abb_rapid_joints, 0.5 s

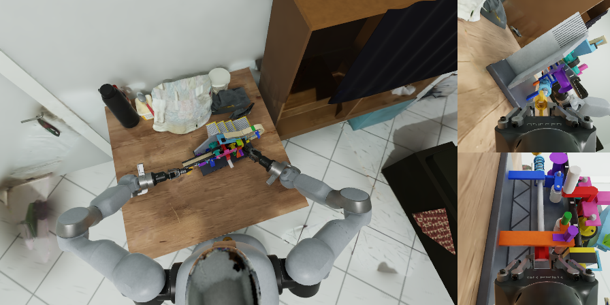R joints -14 41 -74 77 -30 6 47, 562 -107 84, 65 76 3, -4 -1 100, 24. L joints 8 -31 81 -70 -112 8 64, 461 153 74, 25 -96 -14, -46 -24 86, 21. Camera 78 -21 1264, 36 -2 -93, -8 -100 -1
T_ROB_R: MoveAbsJ [-14.1,40.7,-73.5,77.2,-29.9,5.9,47.2], vmax, fine, tool0;
T_ROB_R: g_MoveTo 24.0;
T_ROB_L: MoveAbsJ [8.3,-30.6,80.6,-70.5,-112.1,7.9,63.5], vmax, fine, tool0;
T_ROB_L: g_MoveTo 20.8;

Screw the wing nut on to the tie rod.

T_ROB_R: MoveAbsJ [-14.1,40.8,-73.6,77.2,-30.0,6.2,47.4], vmax, fine, tool0;
T_ROB_R: g_MoveTo 0.0;
T_ROB_L: MoveAbsJ [11.0,-32.3,77.4,-67.5,-111.5,7.0,67.8], vmax, fine, tool0;
T_ROB_L: g_MoveTo 0.0;
